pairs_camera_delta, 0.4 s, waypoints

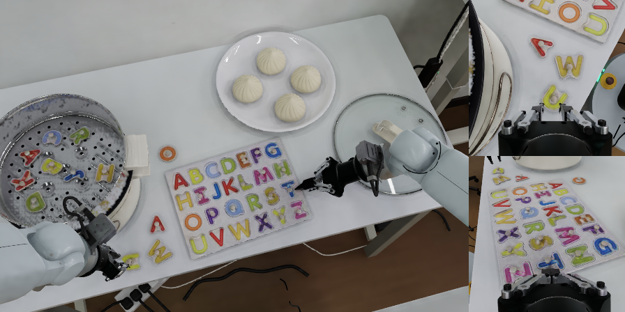R 153 79 1127, -72 30 63, -2 -91 41, 0. L -249 233 1033, 15 27 95, 71 65 -29, 24. Camera 1071, 0 -42 -91

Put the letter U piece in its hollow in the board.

R: position x=+1 y=+2 z=+2 rotation rx=-0.2 ry=+0.4 rz=-0.1 | L: position x=+11 y=+1 z=+13 rotation rx=-0.1 ry=+0.0 rz=+0.0 grip=+1
